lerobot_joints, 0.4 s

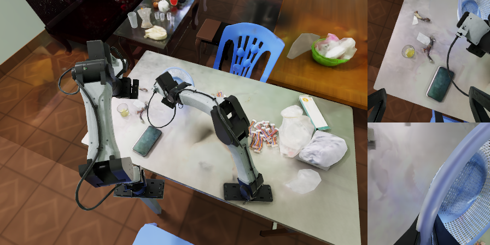R joints 44 126 101 -31 17 -24, 430 122 97, 59 16 -79, 74 -49 46, 10. L joints 13 76 99 -85 5 12, 269 277 319, 48 2 -88, 1 -100 -2, 98. Camera -186 34 884, 51 2 -86, 4 -100 0
{"right_j1.pos": 44.1, "right_j2.pos": 125.6, "right_j3.pos": 100.9, "right_j4.pos": -31.0, "right_j5.pos": 17.3, "right_j6.pos": -24.4, "right_grip.pos": 11, "left_j1.pos": 13.1, "left_j2.pos": 76.2, "left_j3.pos": 99.2, "left_j4.pos": -84.7, "left_j5.pos": 5.1, "left_j6.pos": 11.7, "left_grip.pos": 100}

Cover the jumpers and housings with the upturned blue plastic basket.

{"right_j1.pos": 39.0, "right_j2.pos": 117.2, "right_j3.pos": 90.8, "right_j4.pos": -15.7, "right_j5.pos": 15.7, "right_j6.pos": 9.6, "right_grip.pos": 0, "left_j1.pos": 13.1, "left_j2.pos": 76.2, "left_j3.pos": 99.2, "left_j4.pos": -84.7, "left_j5.pos": 5.1, "left_j6.pos": 11.7, "left_grip.pos": 100}
